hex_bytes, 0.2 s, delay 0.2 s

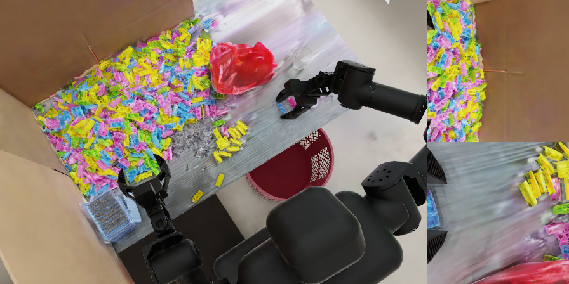R 238 1308 472, -52 84 -12, -21 1 98, 56. L -226 1094 240, -40 30 87, 91 -2 42, 94. Camera 1326, -1 97 26, 100 1 0

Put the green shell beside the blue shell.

8F48087A371A77194F65C800800800800800800000
